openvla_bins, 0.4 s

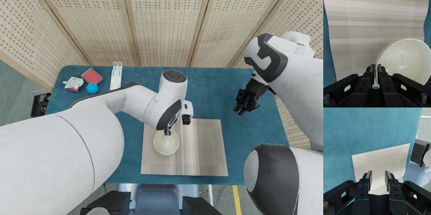R 363 12 638, -28 78 57, -1 59 -81, 25. L 23 105 644, -4 60 80, -1 80 -60, 6. Camera 759, 1 -37 -93

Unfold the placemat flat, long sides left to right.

128 128 128 128 128 128 76 160 135 141 129 127 129 1
